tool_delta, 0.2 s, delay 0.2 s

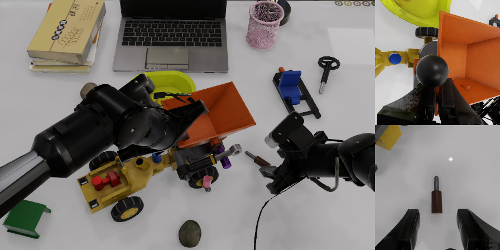R 178 680 372, -41 81 42, 70 -1 72, 42. L -18 566 359, 34 85 40, 83 -47 30, 3. Camera 726, 0 83 56, 100 0 0

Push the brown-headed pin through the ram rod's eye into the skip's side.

R498500523500503500501 L500500500500500500497
